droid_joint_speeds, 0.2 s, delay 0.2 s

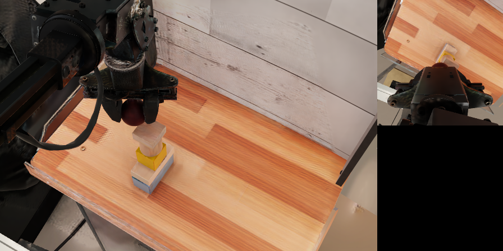R joints 13 -5 28 2 68 -18, 254 49 159, 0 1 -100, 48 -87 0, 31. Camera 29 -154 631, 43 25 -86, 50 -86 0

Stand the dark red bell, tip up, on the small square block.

[-0.10, 0.05, 0.00, 0.00, -0.05, -0.10, 0.65]
